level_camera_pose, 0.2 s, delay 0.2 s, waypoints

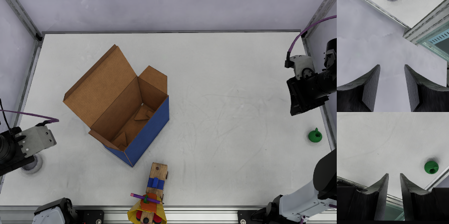R 375 703 334, -20 96 20, 91 11 39, 19. L -435 631 157, -29 94 14, 46 27 -84, 40. Camera 869, -1 91 42, 100 1 0
R594676334480596520591511539019 L391658289471594514546527416040

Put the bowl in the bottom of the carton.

R606683328482597514590510542020 L387668291474596511556524421040
